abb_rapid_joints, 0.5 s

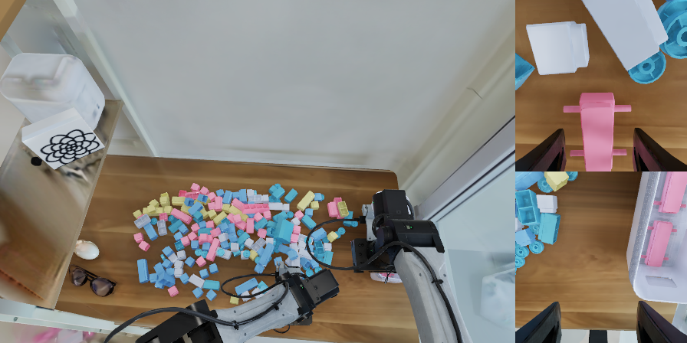R joints -1 82 67 -70 0 -1, 254 -233 146, 7 0 -100, 0 -100 0, 54. L joints -61 108 64 -46 1 -62, 154 -52 16, -1 -1 -100, 1 -100 1, 49. Camera 66 5 924, 47 2 -88, 2 -100 -2
T_ROB_R: MoveAbsJ [-0.6,82.3,66.7,-70.3,0.0,-0.8], vmax, fine, tool0;
T_ROB_R: g_MoveTo 53.8;
T_ROB_L: MoveAbsJ [-61.0,108.3,64.5,-46.2,0.6,-61.6], vmax, fine, tool0;
T_ROB_L: g_MoveTo 49.4;

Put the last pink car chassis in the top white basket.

T_ROB_R: MoveAbsJ [1.7,81.3,65.1,-69.6,0.2,1.5], vmax, fine, tool0;
T_ROB_R: g_MoveTo 56.2;
T_ROB_L: MoveAbsJ [-59.7,101.9,70.6,-58.8,0.2,-60.3], vmax, fine, tool0;
T_ROB_L: g_MoveTo 49.6;
